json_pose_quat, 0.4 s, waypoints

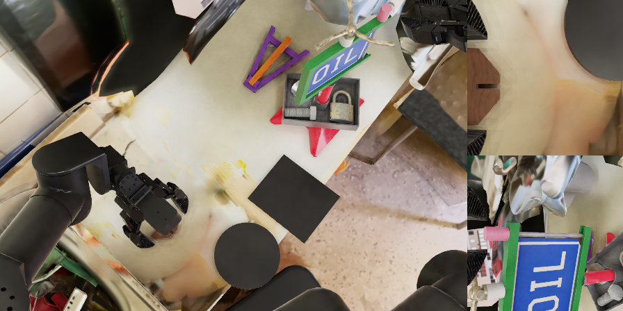R 356 -504 358, 79 16 -59, -22 98 -2, 29. L 374 22 12, -36 -7 -93, -21 98 0, 88. Camera 146 6 1040, 25 -18 -95, -57 -82 0
{"right": {"position": [0.356, -0.504, 0.358], "rotation": [0.448, -0.101, 0.887, 0.041], "gripper": 0.029}, "left": {"position": [0.374, 0.022, 0.012], "rotation": [0.189, 0.102, -0.977, 0.018], "gripper": 0.088}}

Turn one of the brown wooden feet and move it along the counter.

{"right": {"position": [0.355, -0.504, 0.358], "rotation": [0.449, -0.101, 0.887, 0.042], "gripper": 0.032}, "left": {"position": [0.372, 0.022, 0.008], "rotation": [0.023, 0.104, -0.994, 0.004]}}
